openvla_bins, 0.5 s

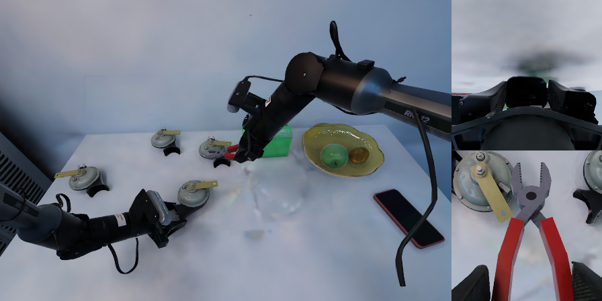R 38 -4 493, -42 52 75, 30 -70 65, 46. L -130 170 559, 69 5 73, -58 -56 59, 54. Camera 548, -4 -70 -72

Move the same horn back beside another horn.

120 124 136 126 120 116 112 128 120 120 129 129 128 32
